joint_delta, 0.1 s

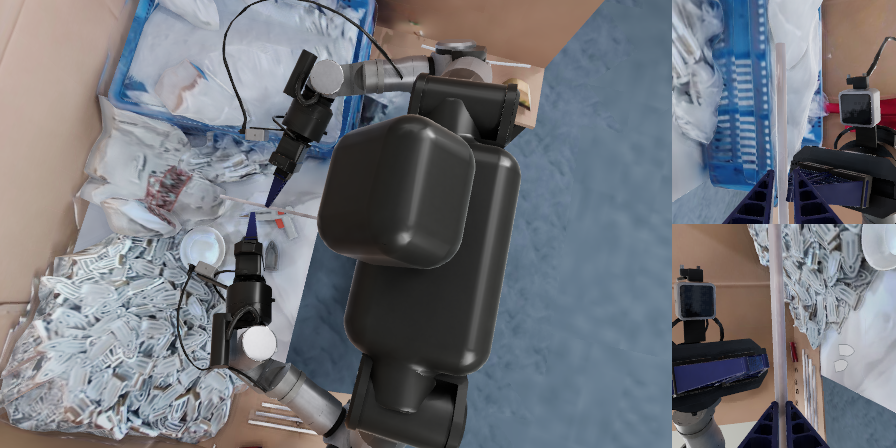R joints 2 -39 7 -112 -106 59 -83, 298 -76 223, 32 90 -29, 0 -31 -95, 7. L joints -6 26 -16 -115 81 55 65, 322 -35 232, 30 -91 -29, 0 -31 95, 13. Camera 108 105 1252, 4 -16 -99, -98 -22 0

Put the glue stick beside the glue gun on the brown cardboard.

R500500500500500500500493 L500500500500500500500501
